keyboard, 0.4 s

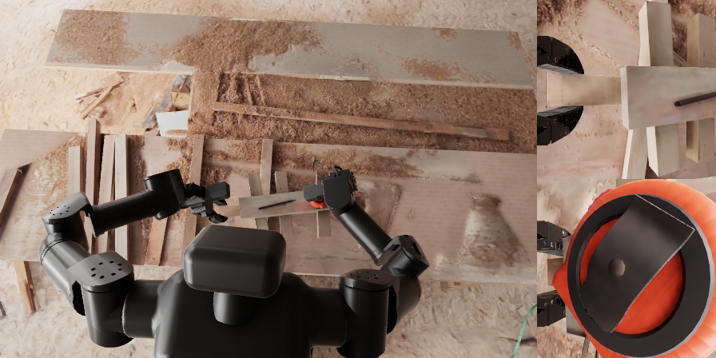R 324 1289 448, 38 92 2, -8 1 100, 41. L -141 1284 410, 43 90 4, 8 0 -100, 43. Camera 1353, 2 92 39, 100 -2 0

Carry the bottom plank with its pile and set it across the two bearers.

R> a52 f1 e2 x41 L> a54 w17 e2 x43
